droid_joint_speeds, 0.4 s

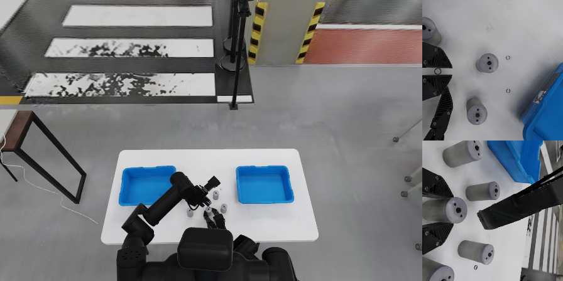R joints 10 -24 41 -104 -18 14 -19, 391 -16 39, 80 36 -47, 41 -91 0, 35. L joints -42 15 -48 -94 63 89 25, 430 -10 95, 22 -26 -94, -76 -65 0, 11. Camera -91 -1 1458, 56 -2 -83, -1 -100 1

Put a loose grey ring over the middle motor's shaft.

[0.00, 0.00, 0.00, 0.00, 0.00, 0.00, 0.00, 0.74, 0.05, 0.01, 0.01, -0.04, 0.45, 0.00, 0.48, 0.94]
